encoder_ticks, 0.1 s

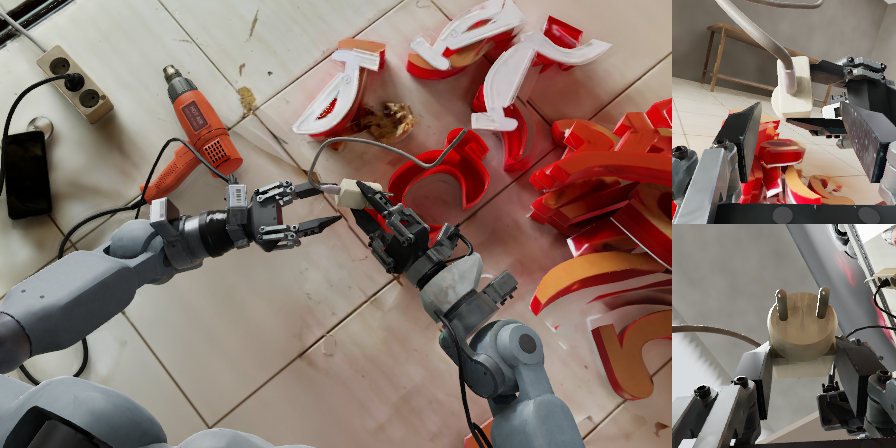R joints -49 67 -19 91 142 -23 8, 429 176 355, 35 94 -7, -45 10 -89, 39. L joints 74 -42 -3 -77 -75 -37 61, 406 204 348, 62 -74 27, -79 -55 27, 52. Camera 111 34 1451, 24 13 -96, 49 -87 0
1493,2813,1833,3084,3662,1782,2137,39,2885,1574,2011,1175,1194,1625,2744,52

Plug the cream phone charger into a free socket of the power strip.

1484,2822,1829,3080,3660,1779,2123,0,2902,1552,1965,1189,1184,1664,2787,52
